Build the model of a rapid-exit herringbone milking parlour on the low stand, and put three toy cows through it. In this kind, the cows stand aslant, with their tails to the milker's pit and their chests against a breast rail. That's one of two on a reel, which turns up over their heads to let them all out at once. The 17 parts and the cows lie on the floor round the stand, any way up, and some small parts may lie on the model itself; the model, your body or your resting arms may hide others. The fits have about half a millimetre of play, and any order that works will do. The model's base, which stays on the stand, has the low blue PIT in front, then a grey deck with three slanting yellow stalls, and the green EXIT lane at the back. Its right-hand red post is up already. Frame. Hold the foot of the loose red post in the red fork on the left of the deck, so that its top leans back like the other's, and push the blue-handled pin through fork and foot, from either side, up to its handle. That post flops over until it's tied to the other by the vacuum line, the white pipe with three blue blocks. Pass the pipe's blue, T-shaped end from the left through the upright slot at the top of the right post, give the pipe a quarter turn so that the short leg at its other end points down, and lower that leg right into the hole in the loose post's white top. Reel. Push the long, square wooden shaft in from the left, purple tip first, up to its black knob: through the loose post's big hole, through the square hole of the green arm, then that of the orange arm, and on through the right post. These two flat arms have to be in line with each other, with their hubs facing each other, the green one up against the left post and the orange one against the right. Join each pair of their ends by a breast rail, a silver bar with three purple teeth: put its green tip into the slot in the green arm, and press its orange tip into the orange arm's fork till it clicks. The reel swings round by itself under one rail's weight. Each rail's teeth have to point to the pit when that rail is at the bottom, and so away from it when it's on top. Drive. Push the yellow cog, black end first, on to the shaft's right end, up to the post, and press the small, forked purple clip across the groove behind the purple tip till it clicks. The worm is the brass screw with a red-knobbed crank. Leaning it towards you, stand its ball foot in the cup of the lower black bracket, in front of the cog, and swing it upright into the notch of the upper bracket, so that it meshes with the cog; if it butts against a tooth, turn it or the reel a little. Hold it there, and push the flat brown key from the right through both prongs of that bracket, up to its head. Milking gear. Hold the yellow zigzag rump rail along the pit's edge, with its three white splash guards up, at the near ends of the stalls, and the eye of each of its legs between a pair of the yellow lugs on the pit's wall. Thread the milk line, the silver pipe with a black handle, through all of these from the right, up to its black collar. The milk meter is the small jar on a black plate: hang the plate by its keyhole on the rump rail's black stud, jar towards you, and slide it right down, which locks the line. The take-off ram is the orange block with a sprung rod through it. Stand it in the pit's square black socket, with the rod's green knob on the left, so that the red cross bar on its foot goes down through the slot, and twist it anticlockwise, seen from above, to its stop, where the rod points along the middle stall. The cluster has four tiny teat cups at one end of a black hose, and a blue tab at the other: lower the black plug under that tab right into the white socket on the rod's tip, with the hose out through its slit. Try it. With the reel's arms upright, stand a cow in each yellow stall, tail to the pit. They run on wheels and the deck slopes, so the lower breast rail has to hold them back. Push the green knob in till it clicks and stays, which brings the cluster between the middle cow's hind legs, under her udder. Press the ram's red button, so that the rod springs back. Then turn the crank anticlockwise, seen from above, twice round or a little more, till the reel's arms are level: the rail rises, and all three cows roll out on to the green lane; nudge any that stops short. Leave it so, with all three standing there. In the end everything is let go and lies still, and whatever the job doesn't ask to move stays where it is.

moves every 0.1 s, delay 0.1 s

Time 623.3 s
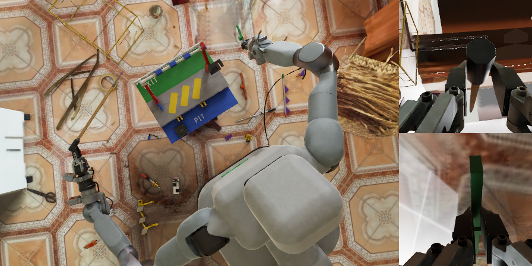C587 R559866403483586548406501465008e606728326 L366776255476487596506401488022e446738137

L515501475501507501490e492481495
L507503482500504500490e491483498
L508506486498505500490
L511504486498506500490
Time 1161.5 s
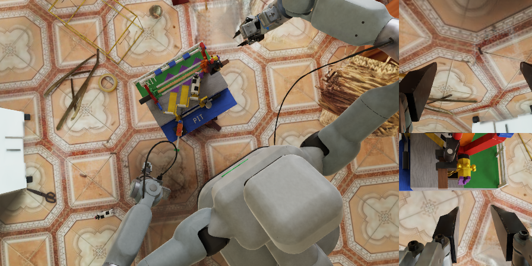C587 R532746352450587492451479585032e627640303 L430796224471594517462505408078e433662149

L477515475501492503500
L477516475500492503500
L476517476500492504500
L478517477500492503500
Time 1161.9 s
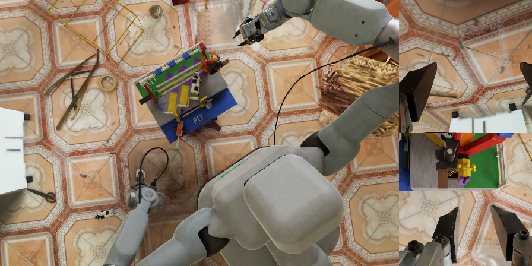C587 R532746352450587492451479585032e627640303 L421802215465593515473505404078e433661149

L479518477500493502500
L477519477500493503500
L479519477500493502500
L479520478500493502500
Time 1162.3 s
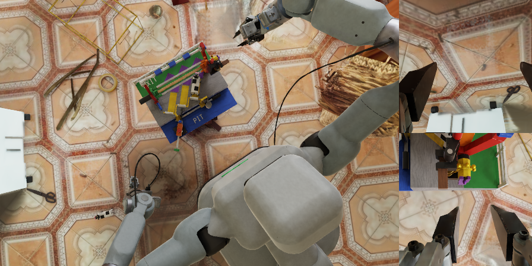C587 R532746352450587492451479585032e627640303 L413810206461591511483505402078e431665149

L477521477499493503500
L479520479499493502500
L479520479499493502500
L478521478499493502500
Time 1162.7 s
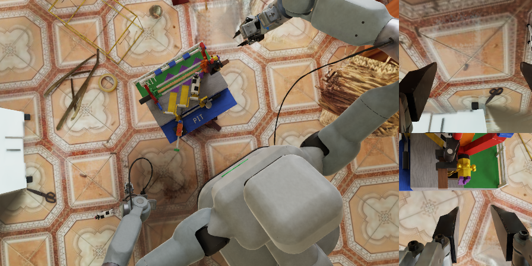C587 R532746352450587492451479585032e627640303 L405818197457590507492504400078e430672147

L479521478499494501500
L478520478500494502500
L478521478499494502500
L480521478499494501500
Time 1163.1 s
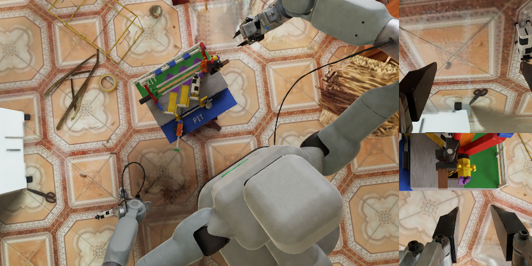C587 R532746352450587492451479585032e627640303 L397827189455589502501503400078e429679145

L479520479499494501500
L478521477499493502500
L480521478499494502500
L479521478499494501500
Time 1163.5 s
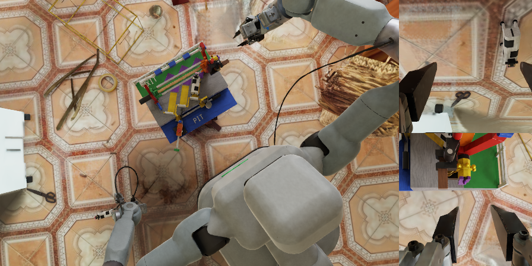C587 R532746352450587492451479585032e627640303 L390836180454589497510502401078e429688142

L478522478498494501500
L478520480499494502500
L479520481499494502500
L479519481499495501500
